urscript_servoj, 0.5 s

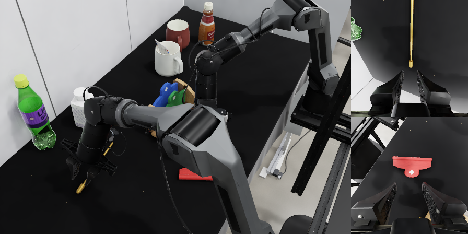R joints 43 115 -80 31 55 -91, 224 55 51, -23 43 -87, 87 49 1, 60. L joints -11 114 -86 25 57 59, 440 307 56, 22 31 -93, -96 -11 -27, 30. Camera -2 635 787, 33 -61 -72, -88 -48 0
servoj([0.7591, 2.0045, -1.4037, 0.5443, 0.9665, -1.5969]) # right
rq_move(102) # right
servoj([-0.1904, 1.9864, -1.5024, 0.4328, 0.9951, 1.0379]) # left
rq_move(177) # left

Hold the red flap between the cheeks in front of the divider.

servoj([0.7631, 2.0207, -1.4045, 0.6301, 0.9439, -1.6015]) # right
rq_move(101) # right
rq_move(178) # left
